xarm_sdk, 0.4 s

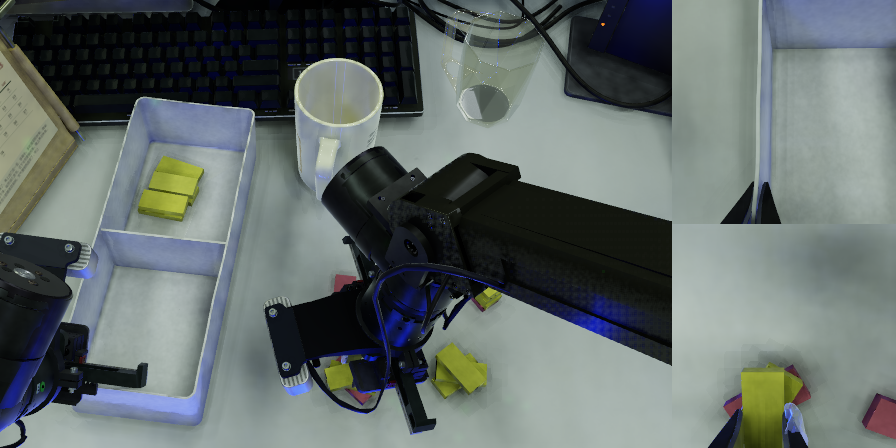R 254 -57 31, -8 23 -97, 97 26 -2, 19. L 260 189 60, 56 -8 -83, -14 -99 0, 2. Camera -5 -5 711, 51 -4 -86, -1 -100 4
right.set_servo_cartesian([254.3, -56.7, 31.1, -178.8, -14.2, 104.7])
right.set_gripper_position(181)
left.set_servo_cartesian([260.3, 188.6, 59.7, 179.8, -34.3, -7.7])
left.set_gripper_position(20)

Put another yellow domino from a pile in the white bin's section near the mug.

right.set_servo_cartesian([276.9, -38.1, 67.2, -184.5, -19.4, 101.5])
right.set_gripper_position(68)
left.set_servo_cartesian([260.2, 188.7, 59.7, 179.9, -34.3, -7.9])
left.set_gripper_position(3)
